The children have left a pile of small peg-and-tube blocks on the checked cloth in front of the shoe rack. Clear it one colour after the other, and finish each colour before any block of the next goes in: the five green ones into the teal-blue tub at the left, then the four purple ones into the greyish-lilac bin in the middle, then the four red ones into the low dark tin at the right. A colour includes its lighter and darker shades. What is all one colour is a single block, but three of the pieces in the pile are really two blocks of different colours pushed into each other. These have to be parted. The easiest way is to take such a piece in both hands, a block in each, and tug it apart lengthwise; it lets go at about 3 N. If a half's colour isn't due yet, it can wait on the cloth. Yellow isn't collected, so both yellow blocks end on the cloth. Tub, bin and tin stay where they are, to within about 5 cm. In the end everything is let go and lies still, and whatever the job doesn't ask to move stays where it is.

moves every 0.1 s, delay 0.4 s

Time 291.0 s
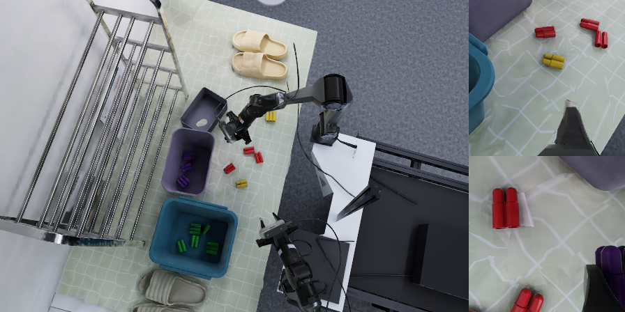C575 R497808351461591482445493583028 L530784273468558575591495542043

R500462482493505500490
R497446474489508500490
R484437467485513499490
R473437464483517498490
R456455464482523496490
R443476464481526493490
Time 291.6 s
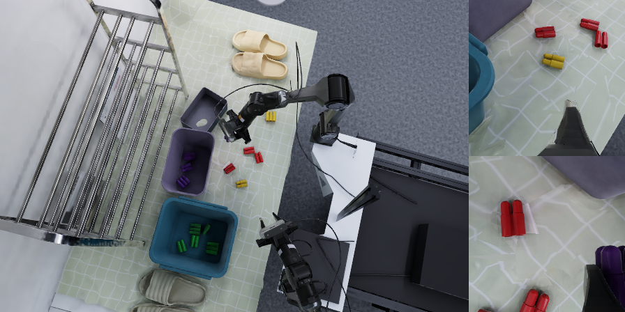C575 R497800349461590480449497586028 L530784273468558575591495542043

R436508464481528489490
R435530463482528486490
R443552461484526484490
R451566460487524483490
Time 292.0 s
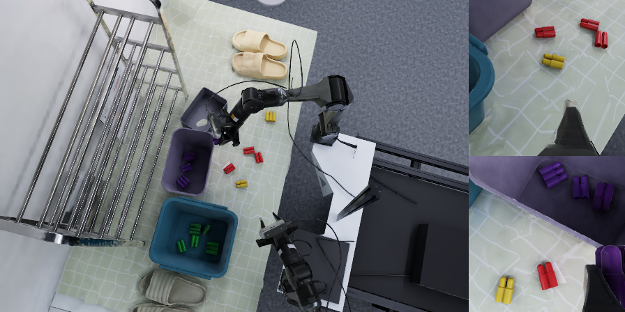C575 R485779339455585473468513594028 L530784273468558575591495542043

R465572459490521483490
R474573458492518484490
R487563462495513487490
R494553465497510489490
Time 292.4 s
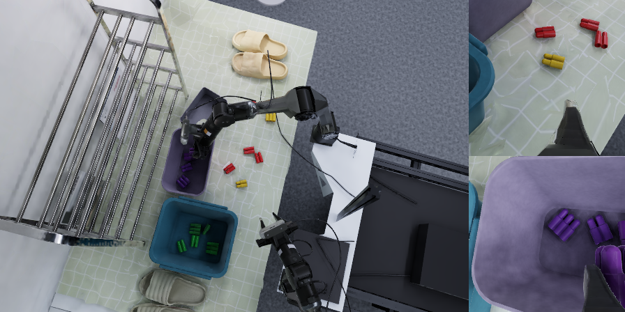C575 R464788328458586471503533594028 L530784273468558575591495542043

R499535474499506493490
R501522481500503496490
R502512489
R501507493
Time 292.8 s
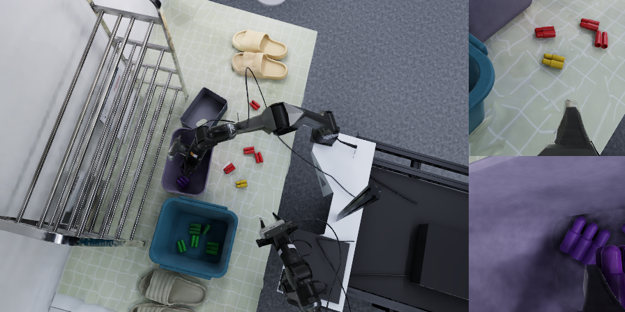C575 R456811316467590472528538588028 L530784273468558575591495542043

R501505495
R502505495
R502505495
R502506495
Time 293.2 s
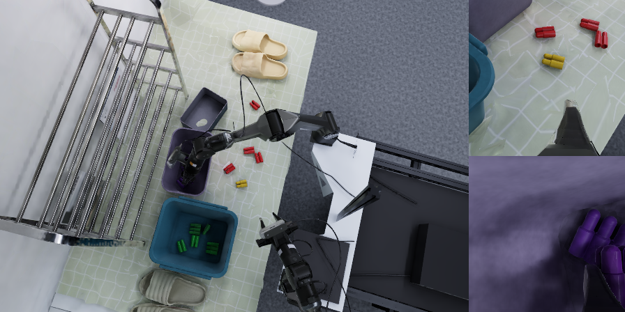C575 R456817312470591473534537587028 L530784273468558575591495542043

R502505495
R502503497
R501501499
hold
hold
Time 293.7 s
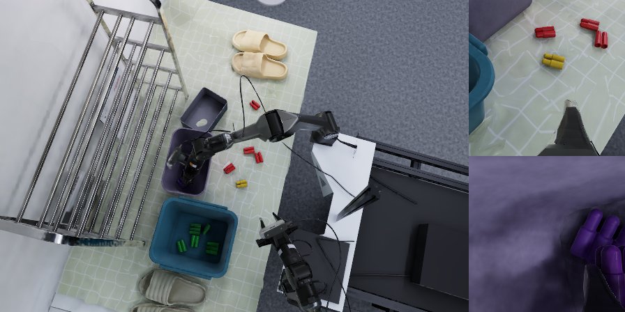C575 R456818311470592473533536587028 L530784273468558575591495542043

R500501500500500500516
R500501500500500500516
R500500500500500500513
hold
R501493501
